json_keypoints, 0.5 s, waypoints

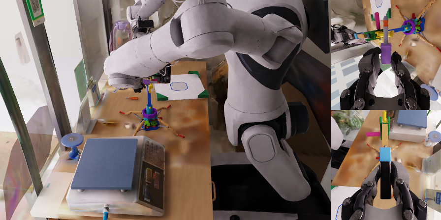R 427 -154 288, -20 84 -50, 97 25 4, 20. L 396 93 296, -11 -78 -61, -4 62 -79, 19. Camera 245 1013 825, 6 -81 -58, -100 -7 0
{"right": {"points": [451.3, -255.4, 347.8, 407.7, -159.1, 287.5, 446.5, -149.1, 288.9]}, "left": {"points": [410.0, 187.5, 369.5, 395.5, 105.4, 280.9, 397.1, 81.2, 311.8]}}

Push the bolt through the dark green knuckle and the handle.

{"right": {"points": [451.2, -255.7, 347.7, 415.7, -157.3, 287.7, 438.2, -151.5, 288.6]}, "left": {"points": [471.4, 169.9, 337.2, 465.7, 58.4, 291.8, 466.3, 51.6, 314.8]}}
